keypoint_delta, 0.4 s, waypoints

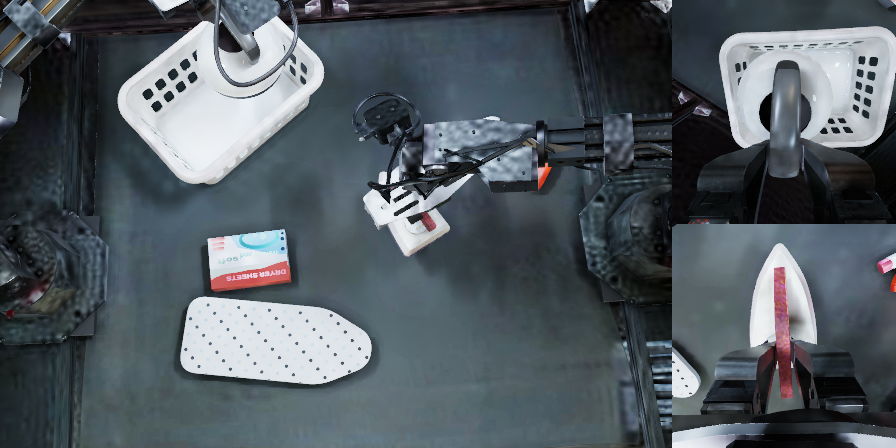R 101 801 222, 1 100 1, 87 -1 50, 8. L -152 673 447, -1 100 0, -76 0 -65, 18. Camera 927, -1 97 24, 100 1 0

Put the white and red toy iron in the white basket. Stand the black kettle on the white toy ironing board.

R493496508507501503494501495 L500503433514501512486501488
